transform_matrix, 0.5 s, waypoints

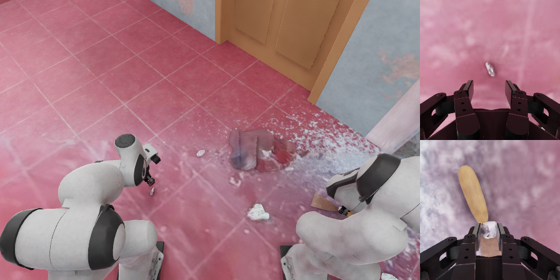R 217 -545 59, -2 1 -100, -72 69 2, 23. L 301 344 137, -1 0 -100, -65 -76 0, 46. Camera -146 27 1191, 53 3 -85, 3 -100 -1
right matrix: -0.695 -0.719 -0.019 0.217 -0.719 0.695 0.008 -0.545 0.008 0.019 -1.000 0.059; gripper: 0.023
left matrix: 0.758 -0.652 -0.008 0.301 -0.652 -0.758 0.004 0.344 -0.008 0.002 -1.000 0.137; gripper: 0.046

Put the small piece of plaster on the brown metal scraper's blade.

right matrix: -0.524 -0.851 -0.023 0.238 -0.852 0.524 0.004 -0.514 0.009 0.021 -1.000 0.063; gripper: 0.000
left matrix: 0.923 -0.384 -0.014 0.294 -0.384 -0.923 0.002 0.342 -0.013 0.004 -1.000 0.068
